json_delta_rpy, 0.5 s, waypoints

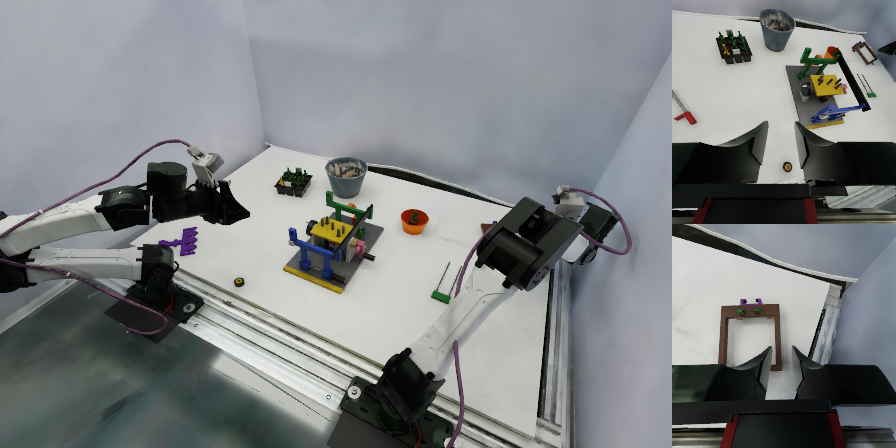R 572 -490 64, 85 32 -41, 36 -93 0, 31. L 207 203 173, 92 -25 -30, -20 -96 20, 44. Camera -290 -340 692, 68 37 -63, 47 -88 -1

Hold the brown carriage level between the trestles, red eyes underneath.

{"right": {"position": {"x": 2.5, "y": 6.1, "z": -0.9}, "rotation": {"roll": 0.5, "pitch": -0.8, "yaw": 2.0}, "grip": 0.37}, "left": {"position": {"x": 0.0, "y": 0.1, "z": 0.2}, "rotation": {"roll": -0.1, "pitch": -0.1, "yaw": 0.0}}}
